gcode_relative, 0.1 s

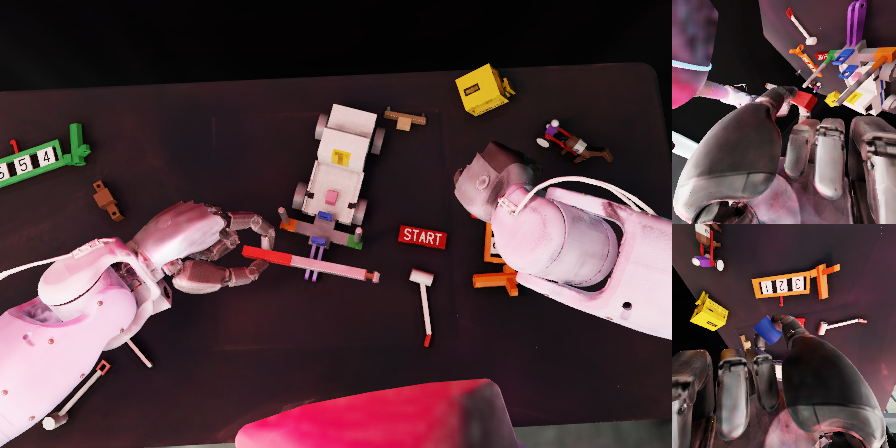R 420 -220 156, 19 -43 -88, -92 -40 -1, 24, tips -51 -72 198, -47 -105 199, -28 -75 101, -8 -76 93, 11 -84 84. L 366 100 189, -25 -76 -60, 96 -27 -5, 10, tips -44 86 191, -43 104 190, -28 79 97, -7 80 91, 12 87 82. Camera 240 24 946, 20 -2 -98, -11 -99 0

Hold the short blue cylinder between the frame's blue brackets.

T1 G91 G1 X0.7 Y3.2 Z2.1 A0.0 B0.0 C0.0 S0.0
T2 G91 G1 X-1.3 Y-0.2 Z-0.3 A-0.3 B0.7 C0.4 S0.0
